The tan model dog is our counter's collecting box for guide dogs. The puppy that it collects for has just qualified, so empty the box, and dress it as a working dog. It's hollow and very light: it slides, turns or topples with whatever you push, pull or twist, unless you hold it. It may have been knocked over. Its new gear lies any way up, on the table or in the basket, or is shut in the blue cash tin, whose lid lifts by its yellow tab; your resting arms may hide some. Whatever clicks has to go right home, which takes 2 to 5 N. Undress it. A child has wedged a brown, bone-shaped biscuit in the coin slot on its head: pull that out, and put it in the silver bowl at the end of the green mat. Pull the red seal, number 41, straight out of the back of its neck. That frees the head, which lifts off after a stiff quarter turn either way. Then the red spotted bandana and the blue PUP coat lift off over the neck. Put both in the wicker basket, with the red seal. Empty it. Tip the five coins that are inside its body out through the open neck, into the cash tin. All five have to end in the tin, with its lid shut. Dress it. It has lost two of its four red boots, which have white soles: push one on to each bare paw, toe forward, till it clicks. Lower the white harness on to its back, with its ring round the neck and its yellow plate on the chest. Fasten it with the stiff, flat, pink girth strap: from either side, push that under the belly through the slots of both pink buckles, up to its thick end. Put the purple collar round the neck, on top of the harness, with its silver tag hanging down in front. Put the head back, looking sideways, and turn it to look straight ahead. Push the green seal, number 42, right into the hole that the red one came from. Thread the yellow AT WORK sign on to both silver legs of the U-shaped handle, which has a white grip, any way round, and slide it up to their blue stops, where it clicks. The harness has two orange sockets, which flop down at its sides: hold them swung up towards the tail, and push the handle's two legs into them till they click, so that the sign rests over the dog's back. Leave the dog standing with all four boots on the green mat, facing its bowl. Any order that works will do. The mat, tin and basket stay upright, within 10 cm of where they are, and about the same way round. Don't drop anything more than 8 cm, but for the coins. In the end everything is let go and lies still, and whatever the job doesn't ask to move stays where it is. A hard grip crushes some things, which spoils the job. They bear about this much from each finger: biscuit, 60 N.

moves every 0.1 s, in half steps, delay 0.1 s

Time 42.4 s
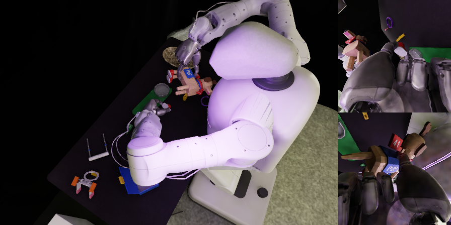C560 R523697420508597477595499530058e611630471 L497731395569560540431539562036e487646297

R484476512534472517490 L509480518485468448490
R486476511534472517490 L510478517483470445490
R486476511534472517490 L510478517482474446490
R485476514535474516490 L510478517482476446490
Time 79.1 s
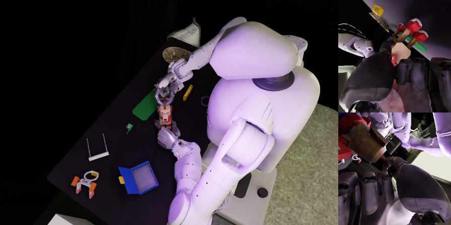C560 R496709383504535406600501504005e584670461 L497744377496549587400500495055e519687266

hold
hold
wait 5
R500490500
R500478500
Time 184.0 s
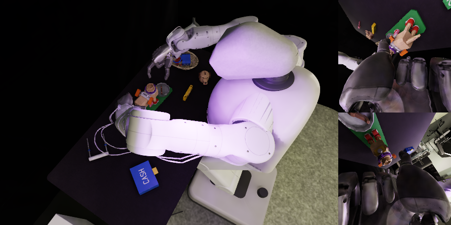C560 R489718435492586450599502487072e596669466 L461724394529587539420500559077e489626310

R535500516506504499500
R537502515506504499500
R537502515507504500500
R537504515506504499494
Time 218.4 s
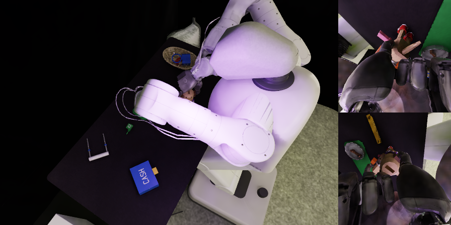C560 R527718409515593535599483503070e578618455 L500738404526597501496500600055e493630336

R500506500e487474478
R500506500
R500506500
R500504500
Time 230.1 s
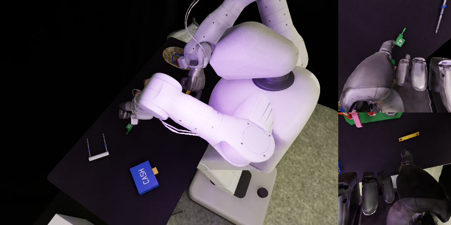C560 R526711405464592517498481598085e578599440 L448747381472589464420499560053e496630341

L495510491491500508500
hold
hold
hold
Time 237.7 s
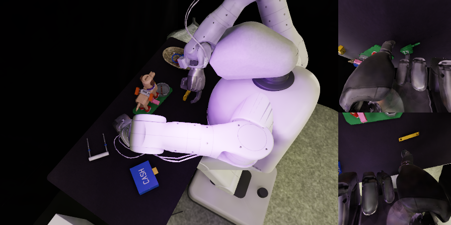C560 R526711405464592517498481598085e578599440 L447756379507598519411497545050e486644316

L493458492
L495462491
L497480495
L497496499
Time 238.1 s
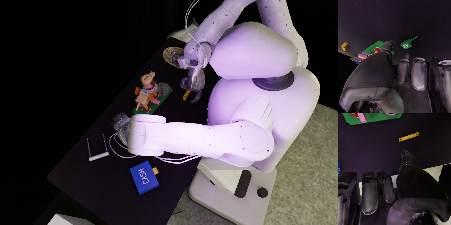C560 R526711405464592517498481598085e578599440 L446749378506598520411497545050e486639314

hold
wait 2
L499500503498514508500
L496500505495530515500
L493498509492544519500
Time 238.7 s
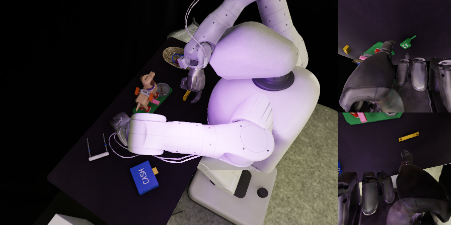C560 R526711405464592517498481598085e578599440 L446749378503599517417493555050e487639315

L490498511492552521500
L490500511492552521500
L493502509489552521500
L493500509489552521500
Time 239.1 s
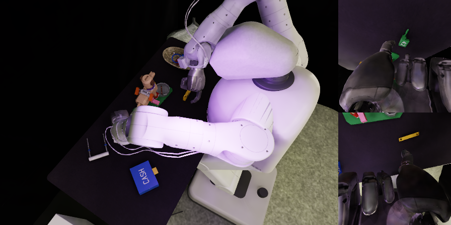C560 R526711405464592517498481598085e578599440 L444749380492599510447487584050e487640321

L492500510492550521500
L493502509492550521496
L493502509491550520500
L492500510489552521500
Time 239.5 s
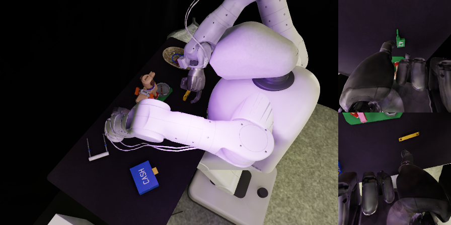C560 R526711405464592517498481598085e578599440 L442749382480598509484488598049e488642327

L493500509490554522500
L495500510492552521500e502518511
L495502510492552521500e500520504
L492500507493540516500
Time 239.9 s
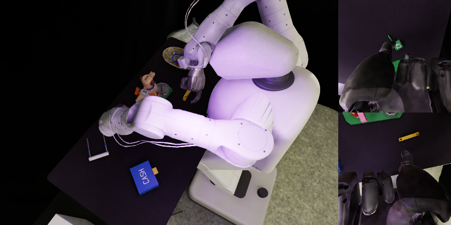C560 R526711405464592517498481598085e578599440 L441749384467594513526496596049e489645331

L497500507495530510500
L499500503497516507500
hold
Le497502490
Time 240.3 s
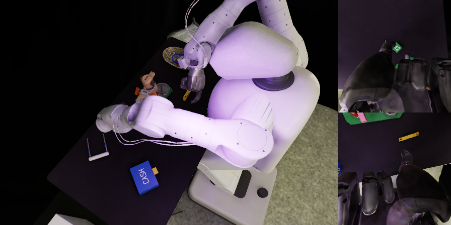C560 R526711405464592517498481598085e578599440 L440749384465592515539500592049e490647332

Le497502490
hold
hold
hold
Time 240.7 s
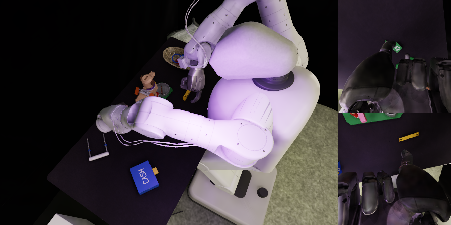C560 R526711405464592517498481598085e578599440 L440749384464592515539500592049e490647331

hold
hold
hold
hold
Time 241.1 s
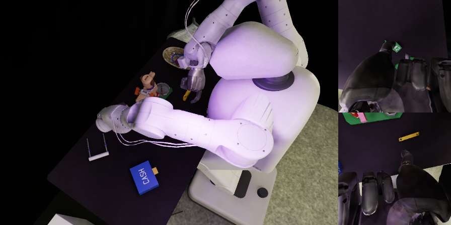C560 R526711405464592517498481598085e578599440 L440749385464592515539500592049e490648331

L502518499500498500500
L503536498501498497500
L504534500
L504528500
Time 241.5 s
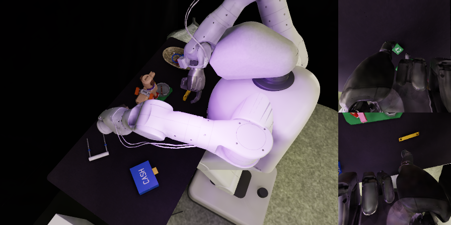C560 R526711405464592517498481598085e578599440 L440755384465593514538500593049e490652331

L504520502500500500494e498522485
L504514502500500500494e496516481
L499506498
hold
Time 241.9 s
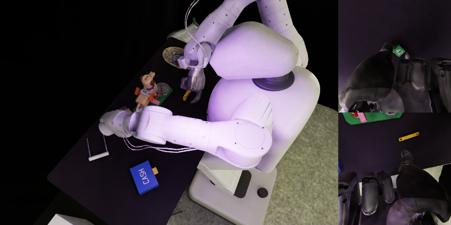C560 R526711405464592517498481598085e578599440 L441758384465593514538500592042e490656330

L500500500500500500470
L500500500500500500470
L500500500500500500489
L500500500500500500489
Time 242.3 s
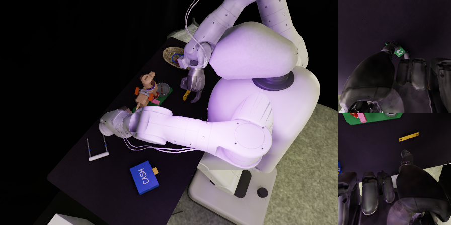C560 R526711405464592517498481598085e578599440 L441758384465593514538500593025e490655329

L500500500500500500489
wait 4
L501482497
L501466497500498500490
L507474491502484499490
L518488483502472499490
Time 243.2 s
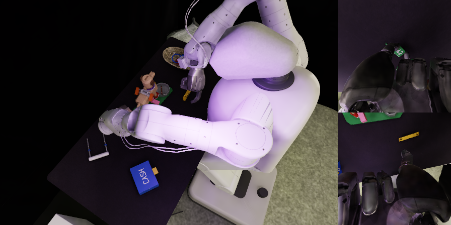C560 R526711405464592517498481598085e578599440 L442753383465593513533499594025e488649326

L527494472502458499490e490452452
L537496464502446496490e490454445
L539498460502440496490
L539498460502440496490
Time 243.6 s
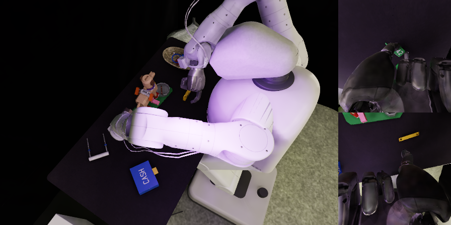C560 R526711405464592517498481598085e578599440 L450753376465594500495498600025e487640318

L541498459501440495490
L543498458501438495490
L543498458502438496490
L541500459502440496490
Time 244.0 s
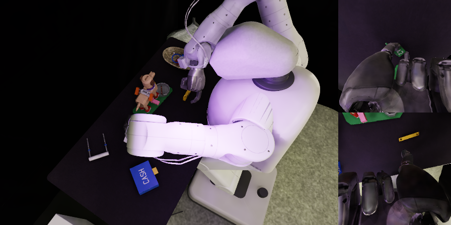C560 R526711405464592517498481598085e578599440 L459753367472595486450498586025e487636310

L542500461501440495490
L544500460501438495490
L537500464501448497490
L531500470501456497490
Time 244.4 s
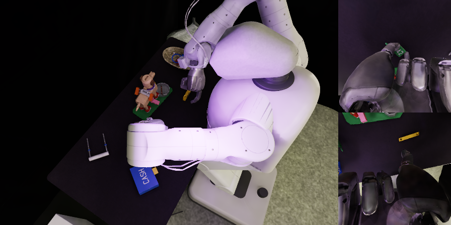C560 R526711405464592517498481598085e578599440 L470755359487597478418502558025e489633313

L505486474499462505490e550448654
L506490478499472505490e534480575
L507496491501488502490
hold
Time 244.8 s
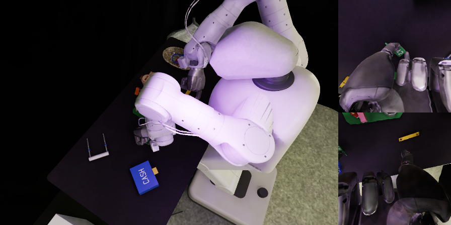C560 R526711405464592517498481598085e578599440 L472753355489596475408500540024e494626336

hold
hold
L500510500
L500522500
L500520500e512518535
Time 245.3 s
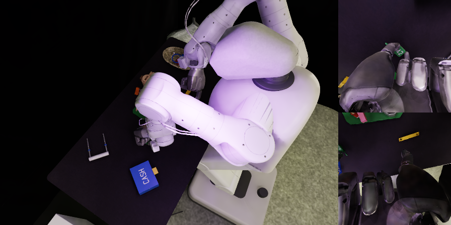C560 R526711405464592517498481598085e578599440 L472755355489596475408500539024e495627338

L500514500e517512541
L501508502
hold
hold
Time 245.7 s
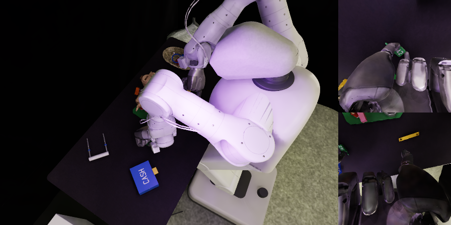C560 R526711405464592517498481598085e578599440 L472757355489596475408500540024e496629342

hold
L498500501500500500523
L498500501500500500523
R498482504494506501500 L501490497499500498514
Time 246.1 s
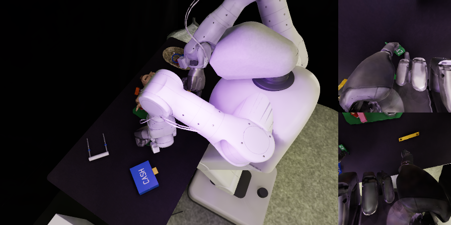C560 R526711405464592517498481598085e580598440 L472757355489596475408500540041e497628343

R494464506488512500500 L499480494e514478512
R487442510481522500500 L496472493e516472511
R482426513475530501500 L496470493502502499500
R478416518469540500500 L495478496506508494500
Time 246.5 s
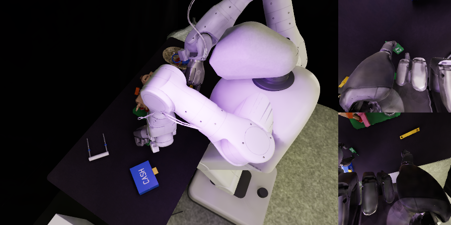C560 R523699407466593510514495599085e587597444 L472752353490596475408501540043e498624342

R476412522466548497500 L496486498508512490500
R476426522466546494500e556512539 L499492498512516486500
R475442520470544492500e545522541 L499496503515522482500
R475466520468548489500 L498498501517524478500
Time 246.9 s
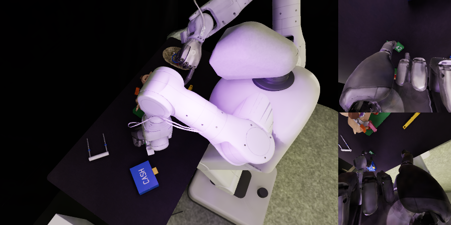C560 R518683411471596497548517586085e598597450 L472750354498599485415507552043e495621335

R473486521467552485500 L498500501519526477500
R472502524468552482500 L498500501518528480500
R472512524470550481500e505544539 L501500502519528481500
R469514523469550479500e502550538 L500500500519530484500
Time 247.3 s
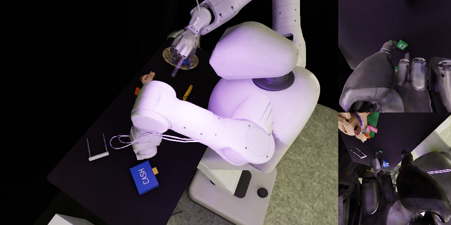C560 R512683416480596483580526555085e600603455 L472750354513599498430510571043e491624323

R468514524468550477500 L500500500518532487500e482526443
R465516528467548476500 L500500504515534491500e485528448
R464518529467546476500 L499500503516534495500
R462520530465546477500 L501500502514536501500
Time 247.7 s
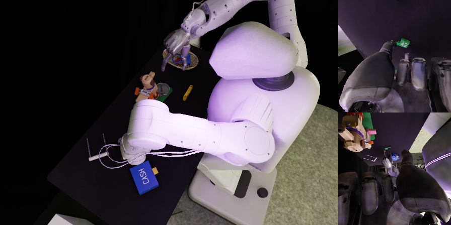C560 R504686422488593464597519515085e599611461 L472750355520598506452505587043e488629314

R458520532463544478500e485544521 L502500503510536505500
R455520534463542480496e485548521 L502500503508536509500e496514481
R453522535461540486500 L502500503507538515500e497510479
R460536531470532492500 L499500503505534516500
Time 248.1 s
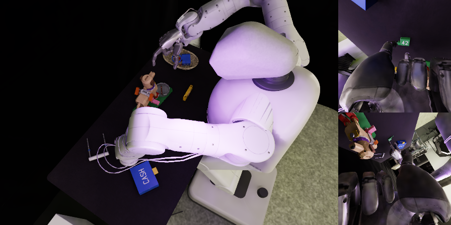C560 R494690429485580443598504479084e594621464 L473750355515599507479496598043e487632313

R469548526476524496500 L499498505503534517500
R470572520478520499500 L499498503500536516500
R474594518479518501500 L499498503499536517500e500500488
R477604516482516501500 L500500504498536515500e498502478
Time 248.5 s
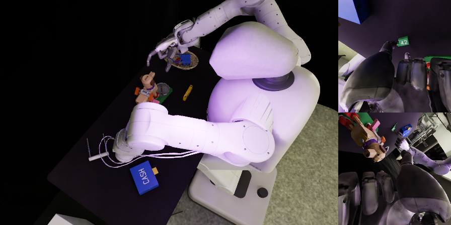C560 R487705434475570433593498463084e588633466 L473750356504600505507495600043e488632316

R475608517483514503500 L498498504498532515500
R481594511486512504500 L499500503496528512500
R488578507489508502500 L499500503496524509500e499504487
R490556506494506501500 L501500502497520507500e496506474
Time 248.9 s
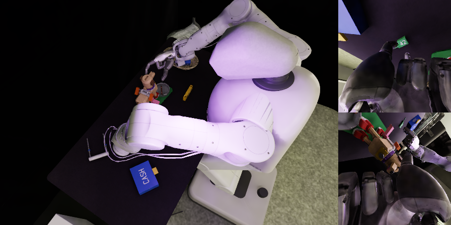C560 R483726438467562429589495455084e582649465 L473750357496600502530499595043e488631315

R492542502496504500500e500550496 L498498501499514505500
R496520500e506532499 L498500501499508503500
R501506502
hold
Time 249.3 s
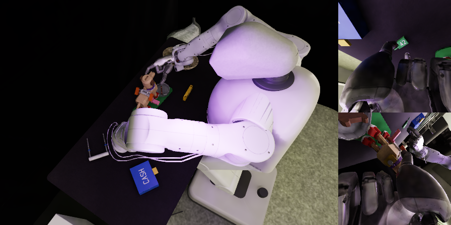C560 R482731438466561428588495453084e581656464 L473750357494600502536500593043e487632313

hold
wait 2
R492512486
R484524473
R485526467
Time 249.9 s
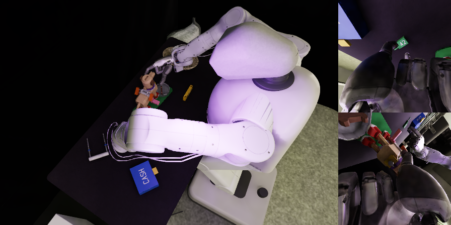C560 R480733435466561428588494453084e579658462 L473749357494600502536500593043e487632313

R488522472
R492512486
R498502497e508514502
R500500500500500500460e509510504
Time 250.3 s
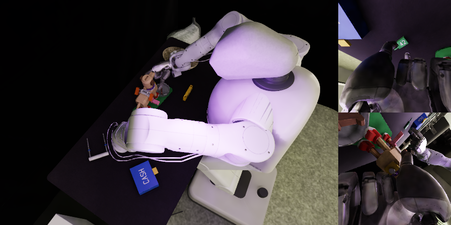C560 R478736432466561428588495453084e577661461 L473749357494600502536500593043e487632313

R501502502500500500460
R500500500500500500485
R500500500500500500487
R500500500500500500487
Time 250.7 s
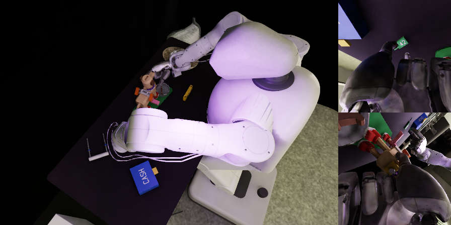C560 R479736432466561428588494453055e578661461 L473749357494600502536500593043e487632313

R500500500500500500487
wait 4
R500490496499502503490
R501480490498504504490
R504494484495512510490
R509512480490518515490
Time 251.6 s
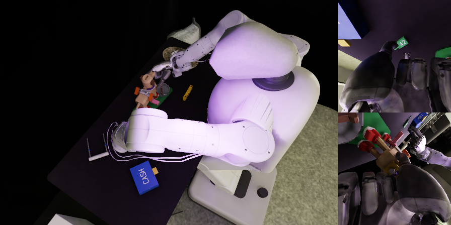C560 R479734430460558429586497449055e580662462 L473749357494600502536500593043e487632313

R512518481491516512490
R508512486494514513490
R504506491495508508490e513524499
Re510512501
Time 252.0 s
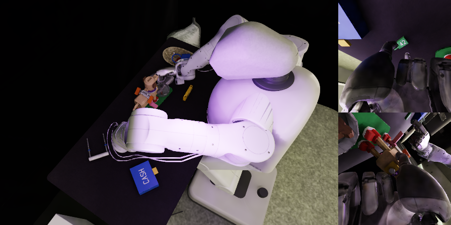C560 R481737427449550431581501441055e582667462 L473749357494600502536500593043e487632313

hold
hold
hold
R500506500
R501514502
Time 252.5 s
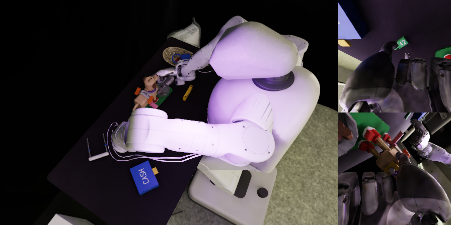C560 R481738427448550431580501440055e583669462 L473749357494600502536500593043e487632313

R502514499
R501510497
R499504498
hold
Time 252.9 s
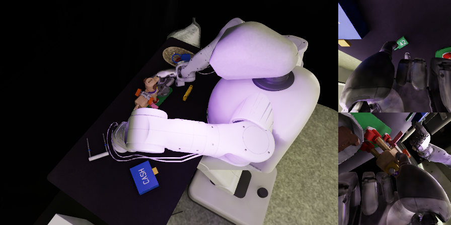C560 R481740427448550431581501441055e583670461 L473749357494600502536500593043e487632313

hold
hold
L498510501500508500500
L495520503500514500500
L497526502499510498500
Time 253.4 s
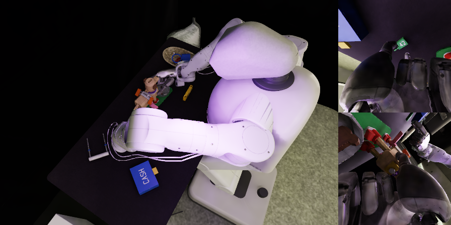C560 R481740427448550431581501441055e583670461 L473752357494600502541500591043e487635313

L498530501499506498500e495536491
L500524500e496530481
L499518498
L498514501500500500495
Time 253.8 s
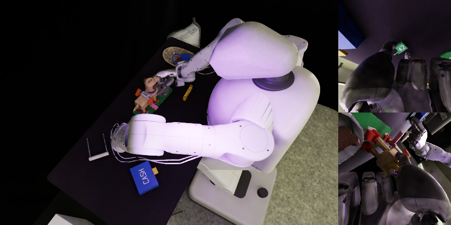C560 R481740427448550431581501441055e583670461 L472757358495600502543500590043e486640313

L500512500500500500495
L500506500
Le498504489
L500500500500500500470e498502489
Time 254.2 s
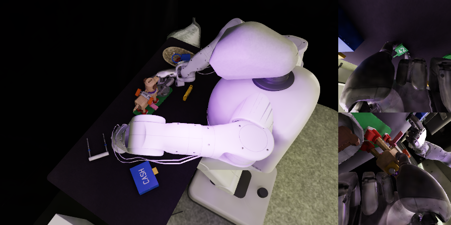C560 R481740427448550431581501441055e583670461 L472758358495600502543500590040e486642313

L499500498498500501470
L499500498498500501489
L499500498500500500489
L500500500500500500489
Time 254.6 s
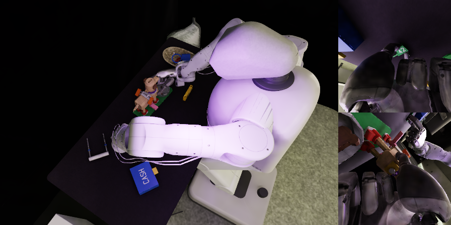C560 R481740427448550431581501441055e583670461 L472758358495600502543500590023e486641312

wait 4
L500482500
L500462500
L496452509501490502490
L496452516501482502490
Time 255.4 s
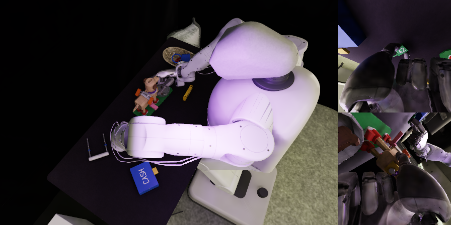C560 R481740427448550431581501441055e583670461 L472751359494600502541501591023e487637311

L493448535500468500490
L489446548500456500490
L487442559500448500490
L487442564500444500490
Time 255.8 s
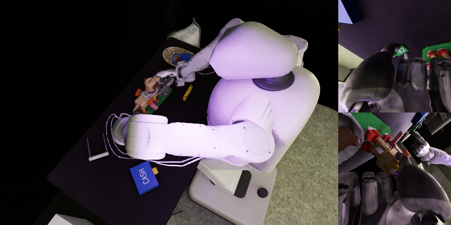C560 R481740427448550431581501441055e583670461 L470740368495600499510501599023e488628308

L486448567501442502490
L486454567501442502490
L488460566500442500490
L488464566500442500490
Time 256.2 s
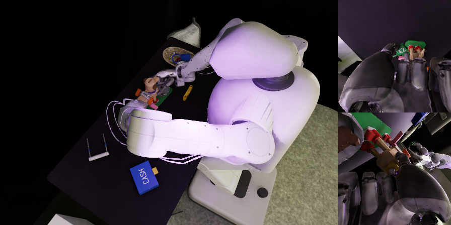C560 R481740427448550431581501441055e583670461 L467730383495600497465501594023e490622310

L490472564500444500490
L490478564500444500490
L492488554500452500490
L493494544500462500490
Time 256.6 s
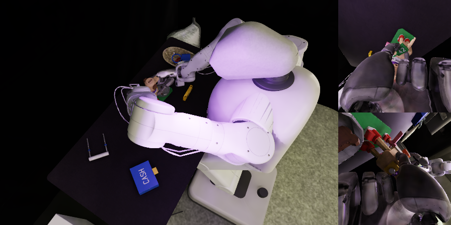C560 R481740427448550431581501441055e583670461 L465725396497600496430501572023e491622317

L494498534500472500490
L497498525500478500490
L498500513500488500490
hold
